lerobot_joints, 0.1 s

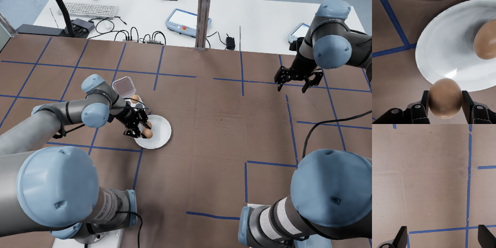R joints 80 -86 91 -90 -95 -8, 515 -354 285, -11 -5 -99, -4 -100 6, 88. L joints -75 -88 -131 -68 64 -55, 371 214 97, -14 -50 -85, 96 -26 0, 43. Camera -18 12 933, 47 3 -88, 9 -100 1
{"right_j1.pos": 79.8, "right_j2.pos": -85.6, "right_j3.pos": 90.6, "right_j4.pos": -90.3, "right_j5.pos": -94.6, "right_j6.pos": -7.6, "right_grip.pos": 100, "left_j1.pos": -74.5, "left_j2.pos": -87.8, "left_j3.pos": -130.9, "left_j4.pos": -68.3, "left_j5.pos": 63.6, "left_j6.pos": -55.3, "left_grip.pos": 49}

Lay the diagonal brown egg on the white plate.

{"right_j1.pos": 79.8, "right_j2.pos": -85.6, "right_j3.pos": 90.6, "right_j4.pos": -90.3, "right_j5.pos": -94.6, "right_j6.pos": -7.6, "right_grip.pos": 100, "left_j1.pos": -74.5, "left_j2.pos": -87.4, "left_j3.pos": -131.4, "left_j4.pos": -68.3, "left_j5.pos": 63.3, "left_j6.pos": -55.1, "left_grip.pos": 30}
